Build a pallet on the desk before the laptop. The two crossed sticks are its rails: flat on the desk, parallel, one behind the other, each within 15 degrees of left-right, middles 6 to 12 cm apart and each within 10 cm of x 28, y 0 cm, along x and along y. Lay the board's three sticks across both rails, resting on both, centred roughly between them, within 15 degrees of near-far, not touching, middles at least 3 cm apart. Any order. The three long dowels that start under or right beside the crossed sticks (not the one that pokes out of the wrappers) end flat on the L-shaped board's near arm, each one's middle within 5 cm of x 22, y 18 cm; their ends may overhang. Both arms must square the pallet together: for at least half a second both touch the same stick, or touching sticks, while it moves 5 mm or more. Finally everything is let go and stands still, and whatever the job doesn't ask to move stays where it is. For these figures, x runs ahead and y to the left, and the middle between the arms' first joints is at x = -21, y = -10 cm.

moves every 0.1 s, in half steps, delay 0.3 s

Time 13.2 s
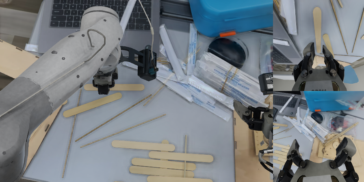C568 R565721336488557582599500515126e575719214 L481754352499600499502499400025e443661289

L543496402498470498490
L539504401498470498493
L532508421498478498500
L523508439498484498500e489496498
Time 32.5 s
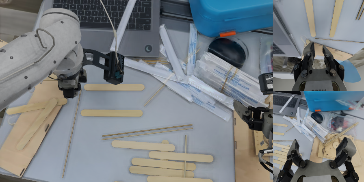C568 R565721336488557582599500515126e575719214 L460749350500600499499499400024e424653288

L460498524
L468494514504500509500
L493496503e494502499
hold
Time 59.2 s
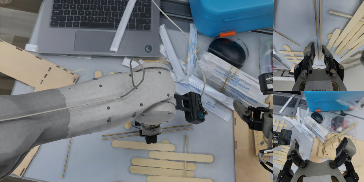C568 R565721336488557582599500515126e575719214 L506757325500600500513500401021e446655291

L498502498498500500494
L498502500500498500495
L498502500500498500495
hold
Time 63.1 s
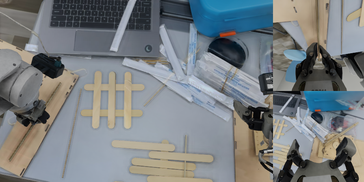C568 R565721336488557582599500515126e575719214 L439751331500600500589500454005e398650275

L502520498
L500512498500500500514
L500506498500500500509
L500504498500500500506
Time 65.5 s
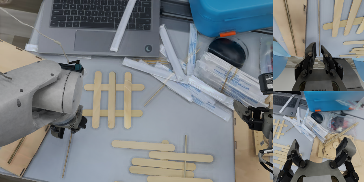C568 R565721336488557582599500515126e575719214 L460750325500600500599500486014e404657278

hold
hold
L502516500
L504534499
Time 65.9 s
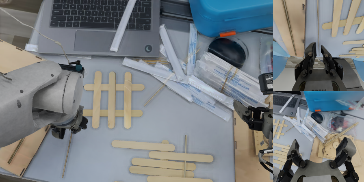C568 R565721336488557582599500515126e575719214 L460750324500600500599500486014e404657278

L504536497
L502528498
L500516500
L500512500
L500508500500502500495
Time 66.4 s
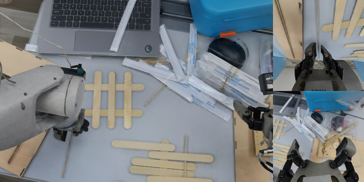C568 R565721336488557582599500515126e575719214 L461755324500600500599500486014e405660278

L500504500498502500495
L502502500500502500493
L502502500500500500495
L500502500500500500495
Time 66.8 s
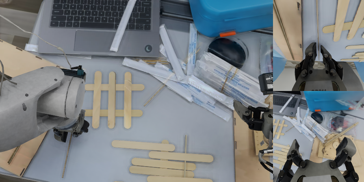C568 R565721336488557582599500515126e575719214 L460757324500600500599499486008e406661278

hold
hold
hold
L502494500500500500504
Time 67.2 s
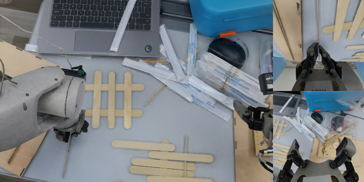C568 R565721336488557582599500515126e575719214 L461757324500600500599500486002e406660278

L502486500
L500472500
L498460502
L499472504
L501486504
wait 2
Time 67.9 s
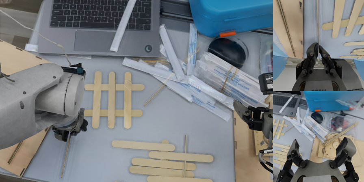C568 R565721336488557582599500515126e575719214 L461752324500600499599500485002e405658278

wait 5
L477492508500506500500
L454486515500514500500
L423488525500520500500
L408494529500524500500
L396502532500524502500
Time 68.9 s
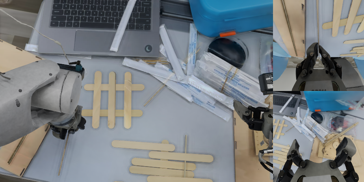C568 R565721336488557582599500515126e575719214 L458750325501600499598499482002e403657277

L398508529500522502500
L419516523500518502500
L440520517500512502500
L473524507e499518494
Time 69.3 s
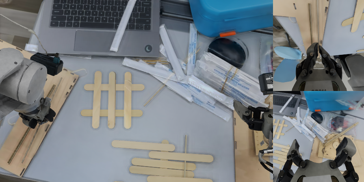C568 R565721336488557582599500515126e575719214 L441749330502600499593498464002e398653274

L488528500e504522497
L502524498
L504518499
L502510500502500500514
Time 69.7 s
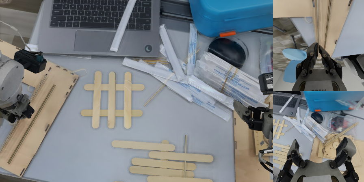C568 R565721336488557582599500515126e575719214 L431753333500600499591499458002e396654272

L500506500500500500512
L500504498500500500509
hold
hold
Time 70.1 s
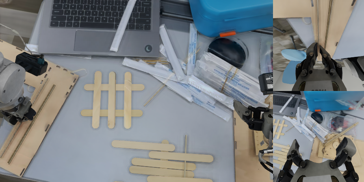C568 R565721336488557582599500515126e575719214 L431755333501600500591499458008e397655272

hold
hold
hold
hold
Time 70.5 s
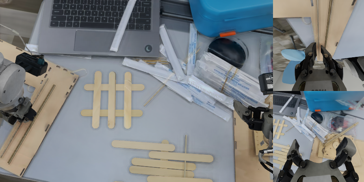C568 R565721336488557582599500515126e575719214 L432756333501600499591499458013e397655272

hold
R473512499490498502481 L500488500
R447522498480496502481 L500474500
R413532500472492503460 L519468503499498496500
R394536501467490506466 L538470505500494492500
R384540501465488507460 L558478505500488490496
R385538503464490505462e468492579 L572484505500486488500
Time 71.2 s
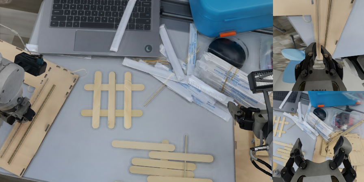C568 R558725335486565575599502516105e573719218 L432753333501600499591499458013e396655272

R385540503462490505460e589466616 L580492503499488486495
R387540503464488505460 L578496502501488486500
R411548502464488494460 L578500502499486486493
R398546501463488499471e503440615 L577500500499486484500
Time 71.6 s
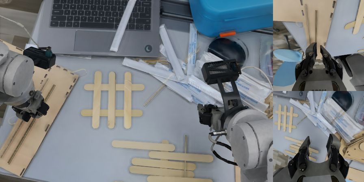C568 R535734335477581554597513520050e568718234 L443749334508600500594492467008e398655273

R397542505464490501488 L578502502499486484500e519532503
R397542505465490500500 L576502502499486486500e521534502
R415534502472492501500 L565502500500488488500
R439526501478494500500 L549502499500492490500
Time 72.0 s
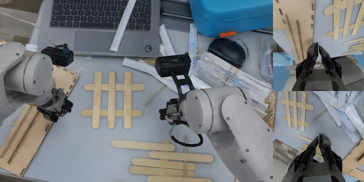C568 R513743334472592528595522523000e579707257 L457749334518598501596483477000e401658275

R470514502488498500500e483474530 L524502500499496494500
R490504502e505484517 L512500500
R507500505
hold
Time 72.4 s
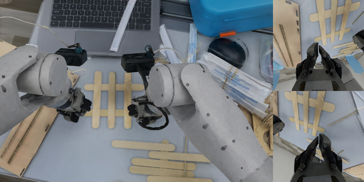C568 R498750334469595510593528523000e567702267 L468750334525597503596476484000e404663275

hold
hold
hold
hold
hold
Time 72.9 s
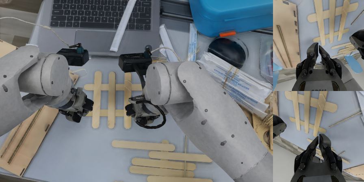C568 R497750334470595509593528523000e567700269 L469750335526597503596475484000e405663276

R499516514 L501518508
R497534527 L503538518
R497534519 L502538512
R499524504e506490511 L498530502
R498516500e514488512 L498518498
R507516503 L498514498
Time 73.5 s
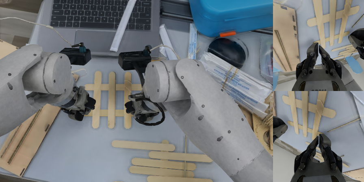C568 R497754337470595509593527523000e566699270 L470754337526596502595474484000e407665276

R504510501 L498508500
R504508499 L498504500
R504508499 L498504498
R504508499 L498504498
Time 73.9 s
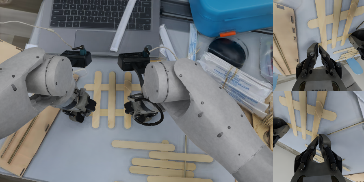C568 R496756337469595509593528523000e567698272 L469757337526596502595474484000e408666277

R504508499 L498504498
R504508499 L498504498
R504508499
R504508497
R504508497
R504508497
R504508497
R504506499
R504506499
R503506495 L499502496
R503504495 L499504494
R504504491 L498504490
R504504487 L498504488
R501504486e521492506 L499504484
R499504484e522488510 L497504484
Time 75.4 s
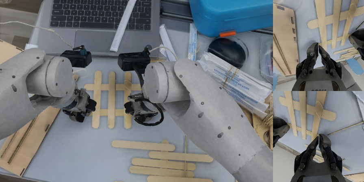C568 R497756337469595510593528523000e567697272 L470757337526596503595475484000e408667276

R504504489 L499504482
R504504487 L497504482
R502504487 L497504484
R501504486 L497504484
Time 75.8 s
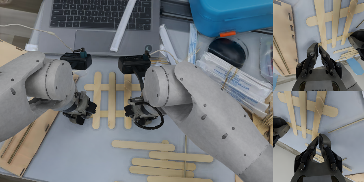C568 R497756335469595510593528523000e570697272 L470757335526596503595475484000e407667276

R500496490e516488509 L496494489
R500486492e517480515 L497486493
R503486504 L498486498
R498492502 L501490504
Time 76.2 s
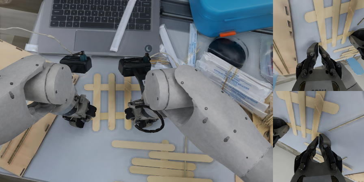C568 R497756333469595509593528523000e572697272 L470757333526596503595475484000e406666275

L500494502
L500494502
R498496500 L500494502
R498496500 L500494502
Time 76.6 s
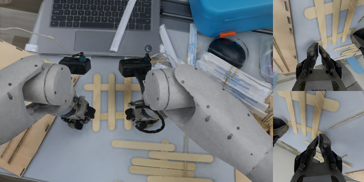C568 R497755333470595509593527523000e574695273 L469756332526597502595475484000e405666275

L500496502
L500496502
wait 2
R504472501500500500525 L494472501500500500525
R511444502500500500525 L488444502500500502525
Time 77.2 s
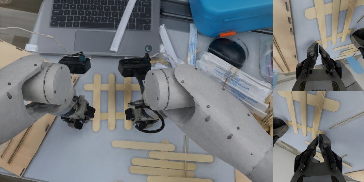C568 R497755333470595509593527523000e574694274 L469755332526597502595475484000e405665275

R536416509502500502540 L466416513502500500540
R559404513502500502529 L446404516502500500529
R573416519502502500539e571444519 L429416521502500500539
R569434520502500500526e566444516 L433434521502500500526
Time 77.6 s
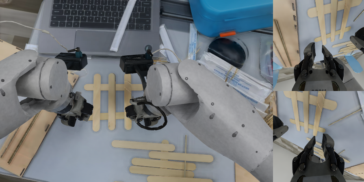C568 R499748333470595508593528523025e577692275 L467748332525597502596475484026e402662274

R548468516504500497515 L457468512502500500514
R515490505 L485490507
hold
hold
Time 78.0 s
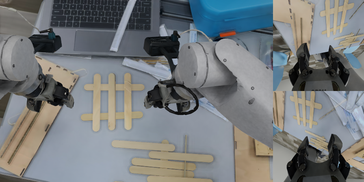C568 R512733336469595509593528522068e588684277 L455733335526597502596475484068e395655271

hold
hold
hold
hold
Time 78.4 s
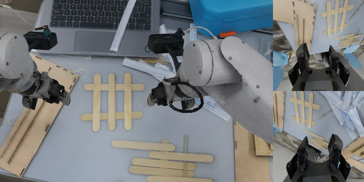C568 R513732336470595510593528523069e589683278 L454733336526597503595475484069e394654270

hold
hold
hold
hold
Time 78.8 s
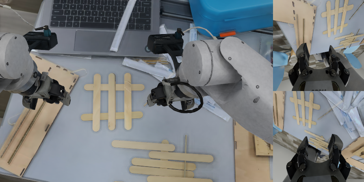C568 R512732336470595510593528523069e589683278 L454733336526597503595475484069e394654270

hold
hold
hold
hold
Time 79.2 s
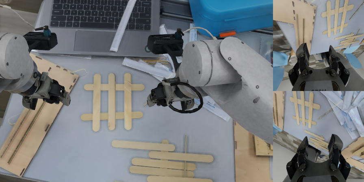C568 R512732336470595509593528523069e589683277 L454733336526597503595475484069e394654270

done
